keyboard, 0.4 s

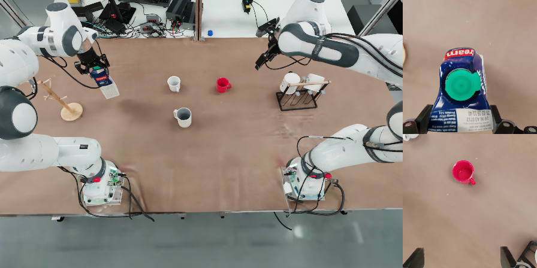R 300 775 711, -19 98 9, 74 8 67, 85. L -493 840 699, -1 100 0, 92 1 40, 66. Camera 1127, 1 91 41, 100 -1 0

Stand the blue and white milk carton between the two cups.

-
